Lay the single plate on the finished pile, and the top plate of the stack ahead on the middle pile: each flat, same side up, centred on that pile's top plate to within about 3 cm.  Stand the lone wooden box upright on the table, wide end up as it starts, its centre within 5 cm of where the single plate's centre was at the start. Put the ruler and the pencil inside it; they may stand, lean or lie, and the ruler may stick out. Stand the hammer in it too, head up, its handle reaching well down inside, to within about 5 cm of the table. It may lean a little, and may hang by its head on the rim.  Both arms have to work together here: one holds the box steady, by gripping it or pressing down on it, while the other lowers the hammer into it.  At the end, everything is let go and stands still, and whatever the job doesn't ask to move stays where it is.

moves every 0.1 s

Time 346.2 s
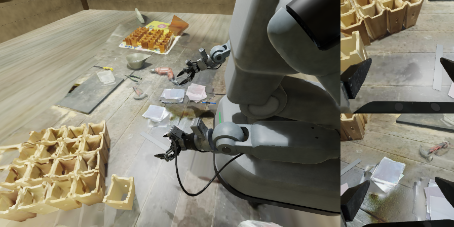C544 R513642475419558490489502599102e653554476 L489641346422557527533501594101e628568298

R495505497495504500483 L500506514499504499480
R491510495490507499483 L500512528498507497480
R492510495491506499487 L500512527498507497486
R491510495491507499479 L499511528498507498476e479513487
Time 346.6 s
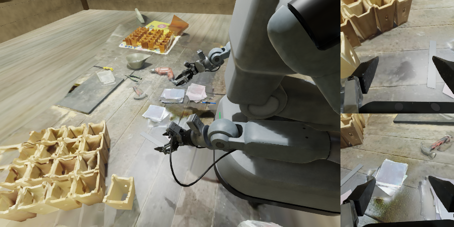C544 R510645474419558490498514599082e651559473 L489645355426560531540502591080e624573297

R490512493489508499482 L500514531498508498479e476515487
R492510495491506499488 L500512527498507498486
R492511496491507499480 L500513527498507497477
R490512494489508499482 L500514532498508497479
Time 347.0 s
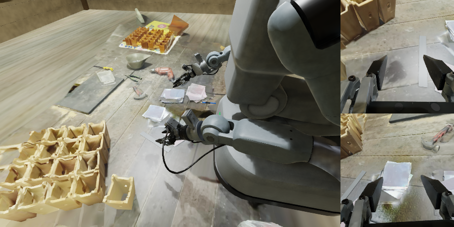C544 R507649472419557490507526596063e649565469 L489649364431563536548503587057e617578294

R491511494490506499487 L499511527498507498486
R491511496491507499481 L500512527498507498478e478514498
R490512494489508499483 L500514531498508497481e474516499
R492511493491506499489 L499512526498507498487
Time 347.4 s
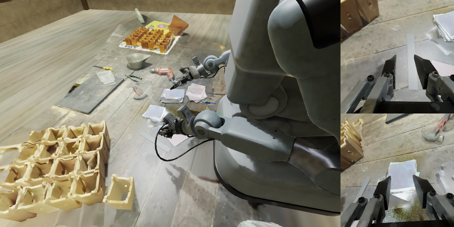C544 R502654469418557490518542589036e646573464 L489655378438567542559504581027e607585295

R492511496491507499484 L499512526498507498482
R490513494488508498486 L501516530497508497485
R491512494491506499491 L499512527498506498490
R491511496492507499487 L499512527498506498493
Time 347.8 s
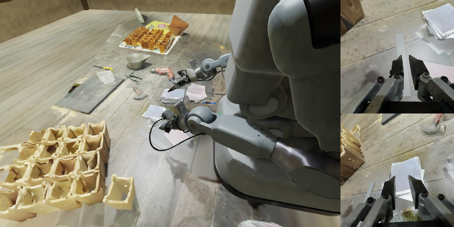C544 R499658467418557491527553580021e642578459 L489660388445570545566504575010e599591298

R491514494489508499489 L501515530498507497494
R491511494490506499492 L500512526499506498500
R492513495490507499494 L500514526498506498496e475511506
R490514494489508499495 L500517530497507498500e470512509
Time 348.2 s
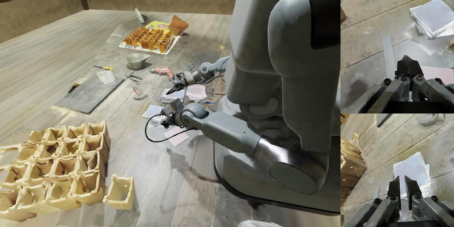C544 R495663465418556491536564568008e638583453 L489665400451573548573504569000e590595302

R492513495491506499500e490508498 L499513525498506499500
R491513496491507499500e490507502 L500514525498506498500
R491516495490508498500 L500517529497507497500
R492513493491506499500 L499513526498505498500
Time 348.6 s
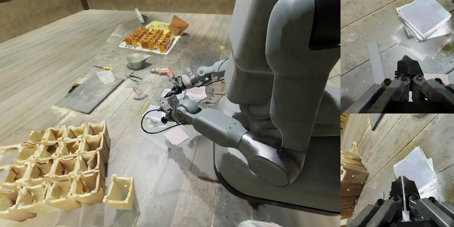C544 R492668463418556491543572554004e634587451 L488670411457575550578503562000e580599307

R491514493491506499496 L499514525498505498500
R490516494489508498500e487508500 L501517528498507497500e469506512
R491513495490507499500e490505506 L499513525498506498500e470505509
R492514495492505499500 L498515523497506499500
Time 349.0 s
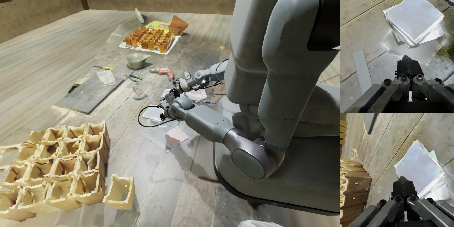C544 R488673461417556492549578539000e630590450 L488676421464578551583502555000e570602313

R491518493489507499500 L501518529497506498500
R491515493491506499500 L500515524498505498500
R491517495491507498500e487506505 L500517522498505498500e472501513
R489518495490508498500e486506509 L499519523498506498500e469500514
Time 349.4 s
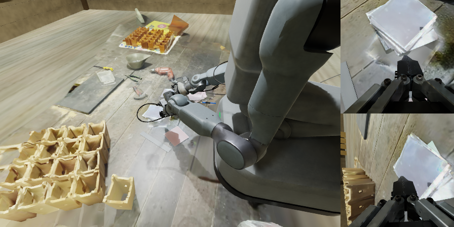C544 R484679459417556492553582521000e625593448 L489682432471580552587500549000e561603320

R491518493492505499500 L498516522498506499500
R491517493493504499500 L499516515498503499500
R492516494495503499500 L500515510498502500500
R492513494496502500500e488503510 L501513508e482498504
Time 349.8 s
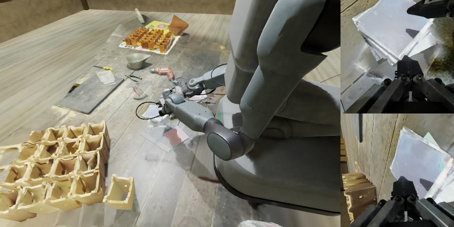C544 R480685457417556492555583510000e619596448 L489687439474581552589500545000e554603325

R494512495497502500500e491501515 L500510506499502499500e480497500
R496511496499501499500 L498508503
R496508495498501499500 L498506503
R496506496 L501506504
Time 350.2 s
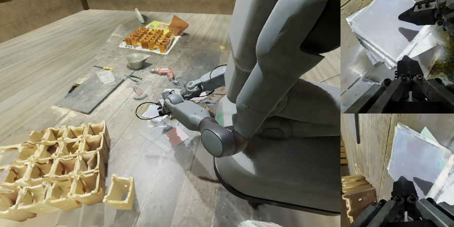C544 R479688456417556492555583507000e616596451 L488690440475582552590500543000e550602326

R496506497498501500500e493500510 L500506504e486497500
R496507496e493500513 L499506504499501500500e482496499
R497507498499500499500 L497505501
R499504497 L499503500
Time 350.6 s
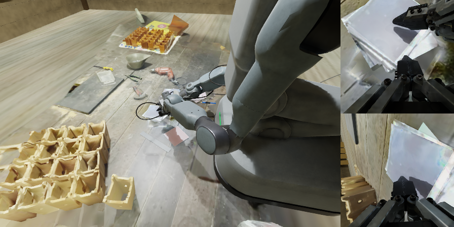C544 R477691455418556492556583505000e614597454 L488692442476582552591500542000e545601327

R499501499
hold
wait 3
R499502499 L498502501
R499504500500499500500 L497504501
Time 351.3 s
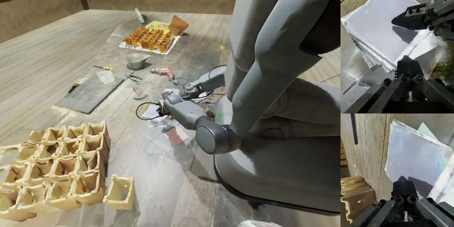C544 R477691455418556492556583504000e613597454 L488692442475582551591500542000e545601327

R498505501 L497505501
R498505502500498500500 L498505501e486496499
R499504501e495498513 L499504501e485495497
R500504502e497498513 L496504498
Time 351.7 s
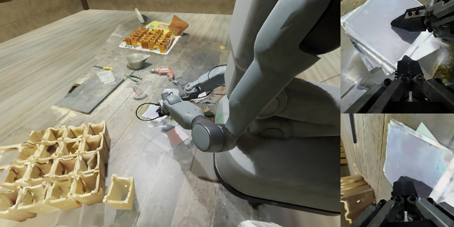C544 R476693455418556490556583505000e611597456 L487694443476582552591500543000e541600328

R501504500 L499505498
R501504500 L500505499
R500503501 L500503500e490497498
R500503501 L500503500e488496497
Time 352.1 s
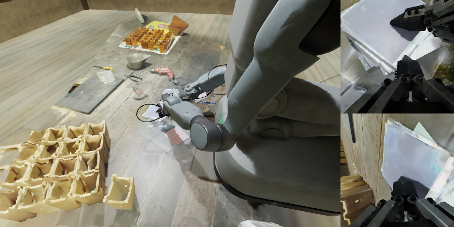C544 R476694455418556490556583505000e611597457 L488695443476582552590499543000e539599328

R500504501 L497504498
R501506500e496499507 L499505498
R500500500 L500500500
R500500500500500500500 L500500500500500500500
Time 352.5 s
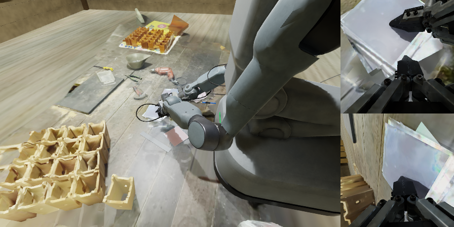C544 R475694455417556490555583505000e609597459 L487695444475582552591500542000e538599328

hold
hold
L501501499
R503502500
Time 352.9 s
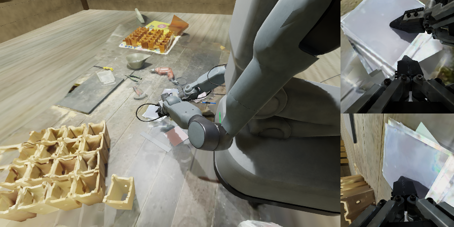C544 R475694455417555490555583505000e609597459 L487695444475582552591500542000e538599328

R505504500501500499500
R505505500
R504506500
R504507500
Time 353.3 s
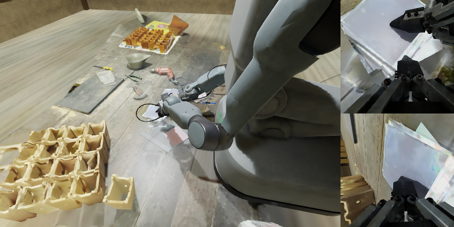C544 R475694455417555490555584505000e609597459 L487695444475582552591500542000e538599328

R500500500500500500500
R500500500
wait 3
R501503500 L500502500
R501505500 L500503500
R504505510 L500503499
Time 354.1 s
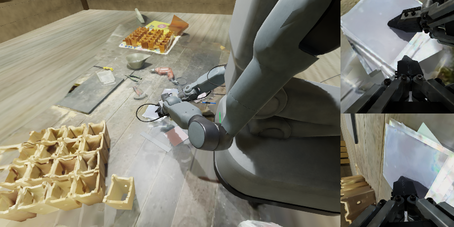C544 R474694455416554490554584505000e609597459 L487696444475581553591500542000e537599328

R509505520 L500503498e491496498
R509505519 L500503498e488496498
R510505518 L499503497
R510505515 L499503497
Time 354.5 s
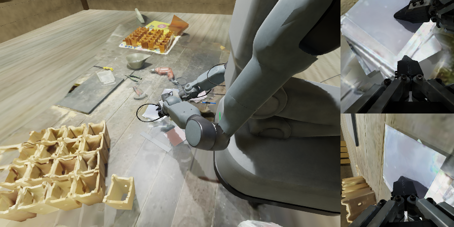C544 R476694461416554490554584505000e609596462 L487696445475581553591500542000e535598328

R511505519 L499503497
R509505513 L499503497
R511505507 L499503497e489495498
R513505503 L499502497e487494498
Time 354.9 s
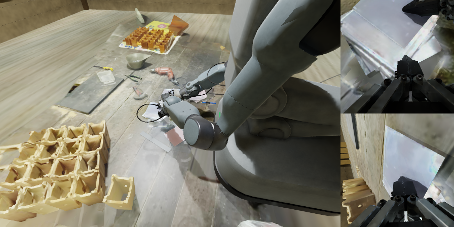C544 R478694465416554490554584505000e610595463 L487696445475581553590499543000e533597328

R514505503 L499503496
R514505502 L499503496
R514505502 L499502496
R513505502 L499502496
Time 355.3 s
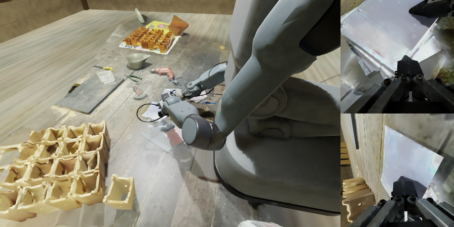C544 R480694465416554490554584505000e612595463 L487696445475581553591500542000e532596327

R512505502 L499503496e490495498
R509505502 L499503496e490495498
R507505502 L499502496
R506505502 L499503496
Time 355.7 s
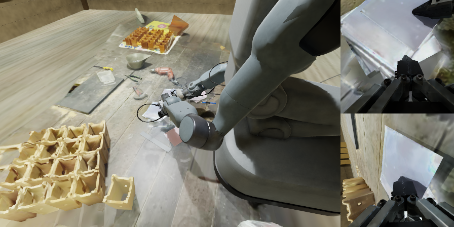C544 R482694465416554490553584505000e613594464 L487696445475581553591500542000e529595327

R506505502 L499503497
R506505502 L499503497
R506504502 L499502496
R506504502 L499502496
R505504501 L499503497
R505504501 L499503497
R505504501 L499502496
R505504501 L500497498
R505504501 L501492499
R503498501 L501485501
R501492500500500500500 L500479504
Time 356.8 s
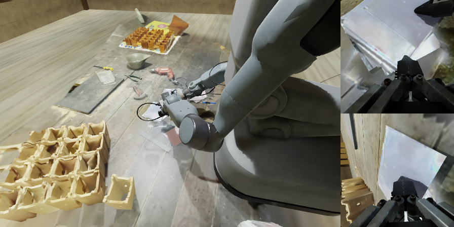C544 R483694466417555490554584505000e614594464 L488694443476582551591501542000e529595326

R511486506500503500514 L500484499501500497500e487493491
R521482513501506500509 L501492493501500495500e483490490
R516486510501504500507 L496496493
R516490511500504501510 L499496496499501497500
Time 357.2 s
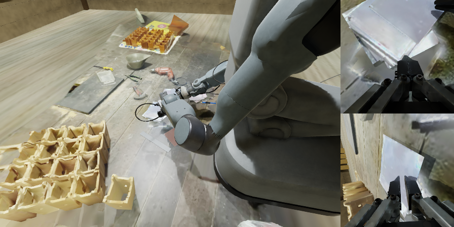C544 R490690469417556495556583502010e623590464 L489691440480584551590495542000e525592322

R520490518500505501510 L503495496499501495500
R520494516501504499507 L497494495
R511498507501502500511 L498496493500500496500e484489494
R506501501500501502510 L502496492500500494500e480487494
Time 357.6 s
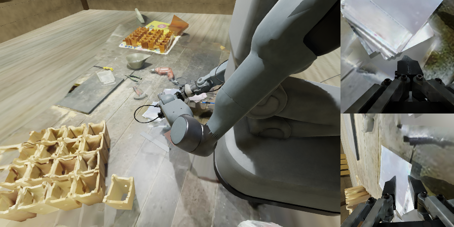C544 R497689473418557499557582500021e627587464 L491691437487586550590489543000e522591320

R504510501500500501507 L497495489499501495500
R500516501 L501496490499501494500
R488511500 L501496490498500494500
R481506499 L500496490499500494500e483486495
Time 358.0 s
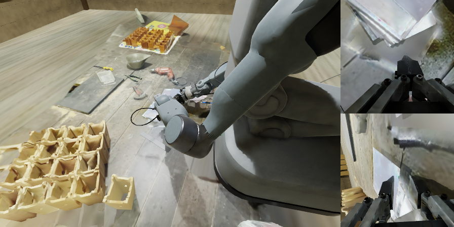C544 R497695474418557500557582500027e624590463 L492691431496588547588481543000e517587317

R478502498 L499495491500500494500e479483495
R478501498 L497496488498501496500
R487502499500500501483 L500497488498501495500
R495502499500500501483 L502497489499501494500
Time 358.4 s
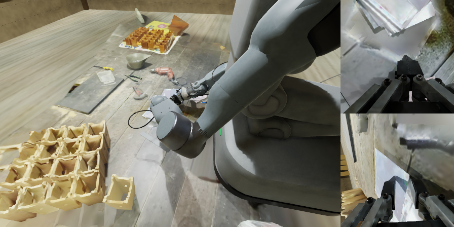C544 R491696474417556500556583500021e619592462 L493691426504589545587475543000e511582315

R500502498500500501485 L500498488498500494500e481483498
R501501498500500500489 L500498487498500494500e479480500
R501499498500500499489 L496498486498501495500
R500497498500500499489 L499499486498500494500
